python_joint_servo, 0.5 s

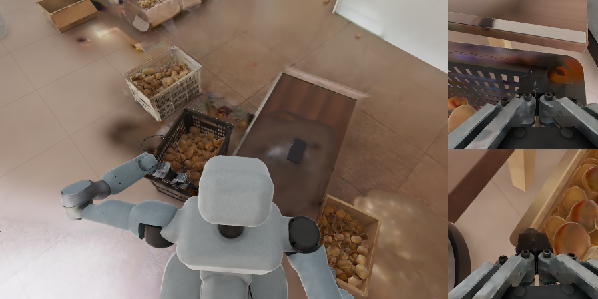R joints -150 70 57 107 22 12 -24, 4 -401 188, 58 13 -80, 20 -98 -1, 0. L joints 23 -17 45 -94 -32 -18 58, 299 184 276, -14 -77 -62, -98 18 0, 0. Camera -171 17 1520, 50 2 -86, 7 -100 1
right.servo_j([-2.611, 1.214, 0.990, 1.866, 0.386, 0.203, -0.416])
right.gripper.move(0.000)
left.servo_j([0.405, -0.304, 0.793, -1.634, -0.561, -0.308, 1.016])
left.gripper.move(0.000)

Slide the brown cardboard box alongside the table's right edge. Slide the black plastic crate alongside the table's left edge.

right.servo_j([-2.598, 1.208, 0.957, 1.895, 0.376, 0.195, -0.420])
left.servo_j([0.415, -0.339, 0.796, -1.647, -0.569, -0.318, 1.012])
